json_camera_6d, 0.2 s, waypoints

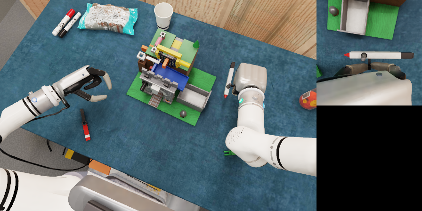R 254 -64 693, -14 25 96, 29 -91 28, 4, tips -4 82 122, -1 112 127, -9 86 77, -27 86 72, -46 90 69. L -146 -38 603, 89 44 12, 41 -89 21, 18, tips -2 75 133, 0 118 140, 10 86 85, 28 87 81, 46 93 78. Camera 767, 0 -30 -95
{"right": {"position": [0.254, -0.064, 0.693], "rotation": [-0.946, -0.319, -0.053, 0.292, -0.915, 0.279], "gripper": 0.004, "thumb": [-0.004, 0.082, 0.122], "index": [-0.001, 0.112, 0.127], "middle": [-0.009, 0.086, 0.077], "ring": [-0.027, 0.086, 0.072], "little": [-0.046, 0.090, 0.069]}, "left": {"position": [-0.146, -0.038, 0.603], "rotation": [-0.202, 0.141, 0.969, 0.411, -0.886, 0.215], "gripper": 0.018, "thumb": [-0.002, 0.075, 0.133], "index": [0.000, 0.118, 0.140], "middle": [0.010, 0.086, 0.085], "ring": [0.028, 0.087, 0.081], "little": [0.046, 0.093, 0.078]}}

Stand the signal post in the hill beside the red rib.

{"right": {"position": [0.241, -0.069, 0.663], "rotation": [-0.940, -0.341, -0.027, 0.324, -0.912, 0.252], "gripper": 0.000, "thumb": [-0.004, 0.082, 0.122], "index": [-0.001, 0.112, 0.127], "middle": [-0.009, 0.086, 0.077], "ring": [-0.027, 0.086, 0.072], "little": [-0.046, 0.090, 0.069]}, "left": {"position": [-0.114, -0.030, 0.593], "rotation": [-0.056, 0.336, 0.940, 0.419, -0.847, 0.328], "gripper": 0.026, "thumb": [-0.002, 0.075, 0.133], "index": [0.000, 0.118, 0.140], "middle": [0.010, 0.086, 0.085], "ring": [0.028, 0.087, 0.081], "little": [0.046, 0.093, 0.078]}}
